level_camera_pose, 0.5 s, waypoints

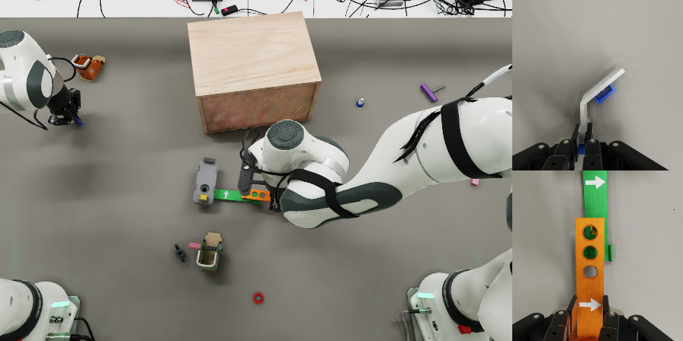R 74 967 342, 1 100 -1, 14 0 99, 30. L -543 1001 602, 0 100 0, 37 0 93, 9. Camera 1028, 2 92 40, 100 -2 0
R519742335501600499514500599030 L364750401500600500537500593009

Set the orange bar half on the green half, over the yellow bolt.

R518742336501600500514500599000 L365752397499600500533500595000
